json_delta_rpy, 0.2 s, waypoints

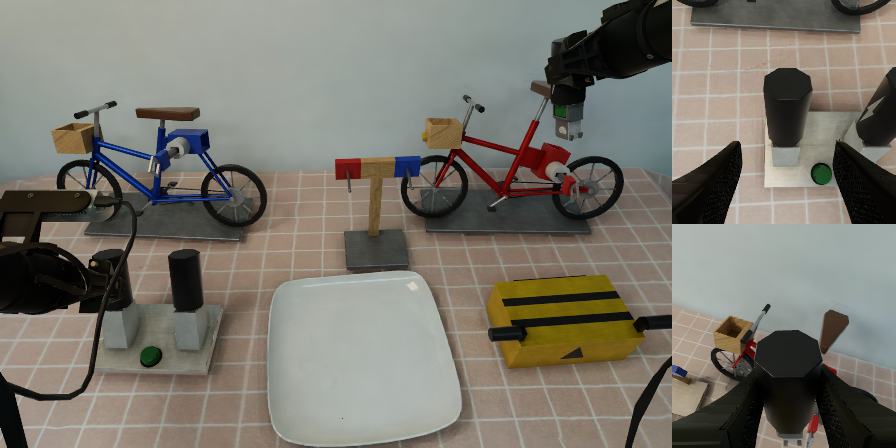R 498 -254 301, 74 17 -65, 29 -95 8, 36. L 314 316 133, 53 -2 -85, -4 -100 0, 65. Camera 15 16 541, 70 1 -72, 0 -100 -2

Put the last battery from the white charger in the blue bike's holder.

{"right": {"position": {"x": 29.3, "y": -39.5, "z": -15.8}, "rotation": {"roll": 8.4, "pitch": 1.2, "yaw": -10.0}, "grip": 0.00}, "left": {"position": {"x": -0.6, "y": -0.3, "z": -0.4}, "rotation": {"roll": 0.2, "pitch": 0.3, "yaw": -0.1}, "grip": 0.66}}
